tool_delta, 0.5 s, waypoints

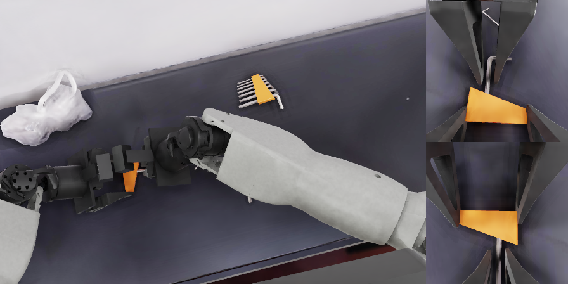R -119 1241 246, -51 86 -8, -17 -1 98, 13. L -163 1245 228, 79 59 17, 20 1 -98, 57. Camera 1258, 0 97 23, 100 0 0

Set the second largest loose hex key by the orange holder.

R496498487499516501493 L481503506500495496488
